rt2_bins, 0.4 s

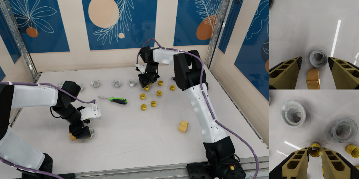R 509 -119 29, 23 12 -96, 47 -88 0, 26. L 219 177 44, 13 -37 -92, -98 -18 -7, 67. Camera -297 19 676, 77 -7 -64, -9 -100 0

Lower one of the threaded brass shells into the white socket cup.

0 107 152 165 129 125 146 195 165 145 139 128 132 168 69
